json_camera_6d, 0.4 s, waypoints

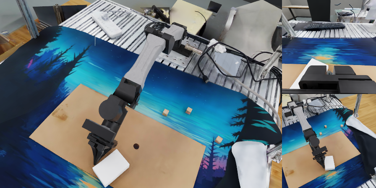R -146 223 640, -44 89 -14, -89 -41 19, 0. Camera 680, 10 -60 -79
{"arm": {"position": [-0.146, 0.223, 0.640], "rotation": [-0.111, -0.210, -0.971, -0.892, -0.410, 0.191], "gripper": 0.000}}

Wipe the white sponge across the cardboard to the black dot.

{"arm": {"position": [-0.145, 0.215, 0.635], "rotation": [-0.112, -0.210, -0.971, -0.893, -0.407, 0.191], "gripper": 0.000}}
